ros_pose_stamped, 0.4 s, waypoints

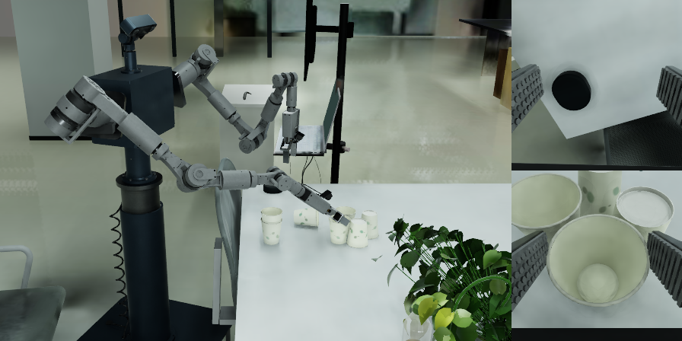R 649 130 87, 55 55 -62, 71 -70 1, 71. L 379 429 170, -1 0 -100, -3 -100 0, 81. Camera 980 -1613 899, -32 88 -34, 94 34 0
right_pose: {position: {x: 0.6487, y: 0.1304, z: 0.0866}, orientation: {x: -0.831, y: -0.347, z: -0.403, w: 0.165}}
right_gripper: {position: 0.0715}
left_pose: {position: {x: 0.3788, y: 0.4292, z: 0.1696}, orientation: {x: 1.000, y: -0.013, z: -0.005, w: 0.000}}
left_gripper: {position: 0.0806}

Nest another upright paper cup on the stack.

right_pose: {position: {x: 0.6487, y: 0.1304, z: 0.1016}, orientation: {x: -0.832, y: -0.346, z: -0.400, w: 0.166}}
right_gripper: {position: 0.0711}
left_pose: {position: {x: 0.3779, y: 0.4296, z: 0.1693}, orientation: {x: 1.000, y: -0.013, z: -0.005, w: 0.001}}
